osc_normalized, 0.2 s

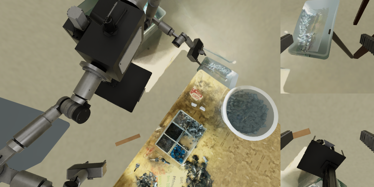R 252 -596 93, 0 0 -100, -86 -51 0, 92. L 603 405 -185, 76 3 -65, 2 -100 -2, 92. Base. Head 0 28. Camera 367 -277 972, -8 16 -98, 89 46 0

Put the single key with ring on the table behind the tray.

[0.000, 0.000, 0.000, 0.000, 0.000, 0.000, -1.00, 0.000, 0.000, 0.000, 0.000, 0.000, 0.000, -1.00, 0.059, 0.015, 0.005, 0.000, 0.000]
